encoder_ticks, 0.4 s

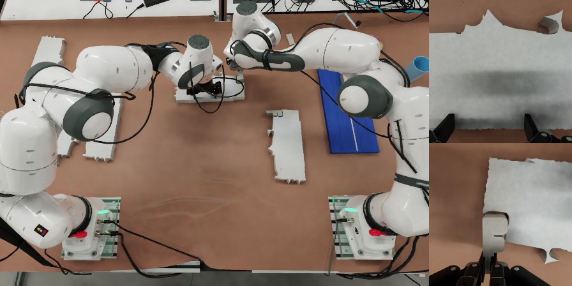R joints 20 62 27 -62 -29 120 -139, 635 -79 48, 2 -1 -100, -11 99 -1, 10. L joints -35 42 -6 -97 5 137 -46, 508 80 26, 0 0 -100, 2 -100 0, 88. Camera -64 18 1047, 33 2 -94, -1 -100 -2
2273,2751,2351,1339,1716,3411,462,10,1651,2528,1977,950,2105,3611,1526,88

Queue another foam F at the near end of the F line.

2201,2587,2365,1142,1765,3429,639,0,1653,2503,1975,945,2102,3585,1526,88
